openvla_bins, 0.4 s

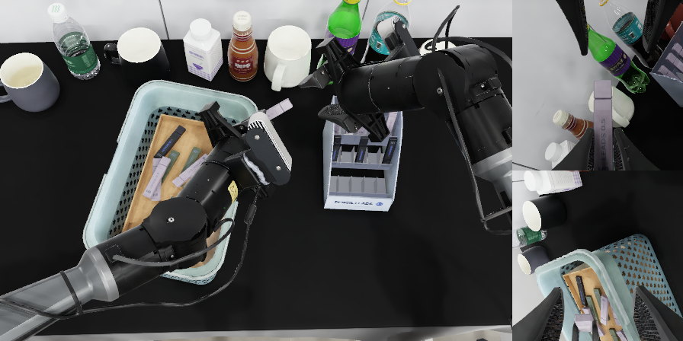R 86 -101 672, -51 -5 86, 54 76 36, 45. L 8 -67 679, 41 -62 67, 52 76 39, 12. Camera 856, 1 -41 -91

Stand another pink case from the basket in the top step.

111 136 134 128 129 129 116 129 127 128 130 128 131 19
